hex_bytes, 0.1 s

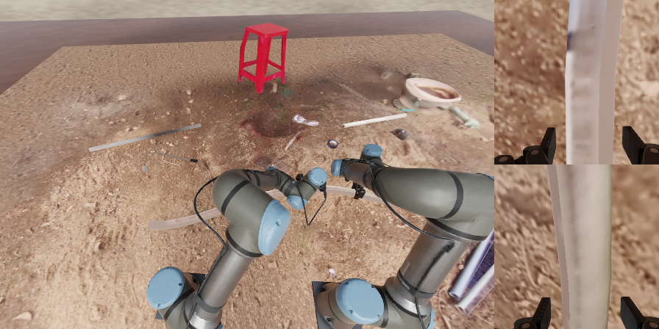R 605 939 589, 11 99 -10, 19 8 98, 68. L 293 940 605, 0 93 36, 12 36 -93, 68. Camera 994, 0 76 65, 100 -1 0

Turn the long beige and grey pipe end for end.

8017F880580080080038A8017FA8028008008003A7
